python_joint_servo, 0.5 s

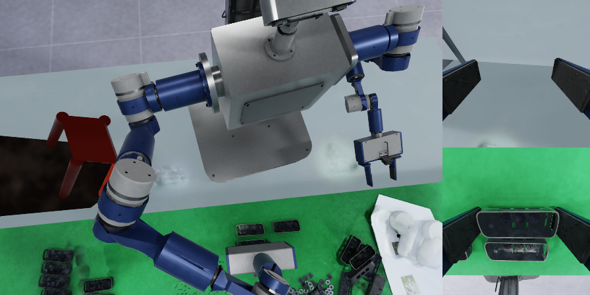R joints -129 -90 140 -70 151 83 57, 501 -169 20, 0 0 -100, -17 -98 0, 80. L joints -43 -89 108 -143 32 32 -20, 440 391 -172, 92 -1 -40, -2 -100 -2, 86. Torso joints 195. Base. Camera 348 -218 773, -20 5 -98, 27 96 0
right.servo_j([-2.257, -1.575, 2.451, -1.222, 2.634, 1.456, 0.994])
right.gripper.move(0.080)
left.servo_j([-0.748, -1.551, 1.887, -2.490, 0.564, 0.562, -0.354])
left.gripper.move(0.086)
torso.move(0.195)
base.move(0.000, 0.000, 0.000)

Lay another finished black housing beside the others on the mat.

right.servo_j([-2.261, -1.580, 2.448, -1.232, 2.627, 1.436, 1.013])
right.gripper.move(0.068)
